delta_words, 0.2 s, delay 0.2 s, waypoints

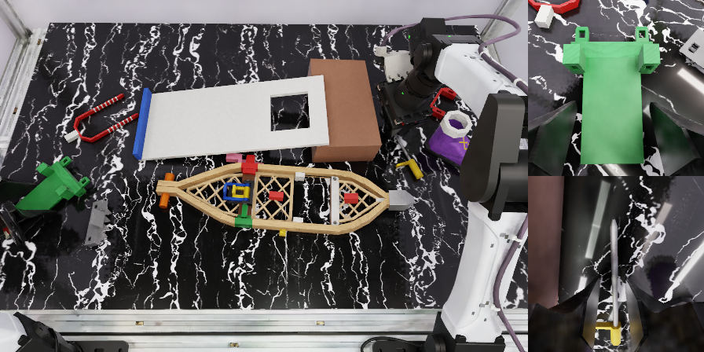R 294 709 470, -9 97 21, 95 2 31, 26. L -430 706 298, 67 35 66, 71 -1 -71, 75. Camera 724, 1 89 45, 100 -1 0

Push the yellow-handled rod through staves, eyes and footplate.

R right 3 up 4 tipaway 1 cw 1 tipright 1 close 1 L left 1 up 1 near 1 tipaway 0 open 1
